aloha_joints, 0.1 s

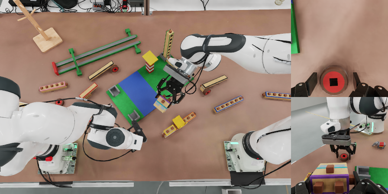R joints 32 7 9 -133 63 109 -131, 197 -63 209, -65 56 -51, 68 73 -7, 75. L joints -91 12 6 -156 18 172 -44, 31 109 14, 6 -8 -99, -85 -53 -1, 70. Camera -87 15 1036, 35 1 -94, -1 -100 -1
[-1.595, 0.212, 0.105, -2.715, 0.308, 2.999, -0.767, 0.80, 0.564, 0.114, 0.166, -2.322, 1.093, 1.901, -2.291, 0.86]

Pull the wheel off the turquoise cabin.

[-1.592, 0.195, 0.103, -2.722, 0.306, 2.989, -0.764, 0.81, 0.564, 0.114, 0.166, -2.322, 1.093, 1.901, -2.291, 0.41]
